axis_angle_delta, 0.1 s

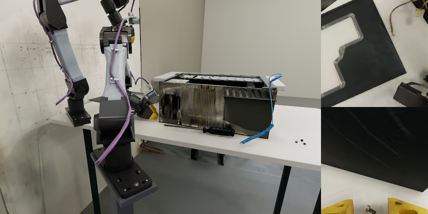R 280 37 13, 63 -57 -53, -64 -77 6, 24. L 272 272 326, 47 0 -88, -2 -100 -1, 93. Camera -134 -599 289, 54 78 -30, 82 -57 0

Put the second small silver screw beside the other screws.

right position: 0.1 -0.2 -0.8; rotation: -0.94 0.12 0.31 2.0; gripper: 2.4
left position: 0.0 0.0 0.0
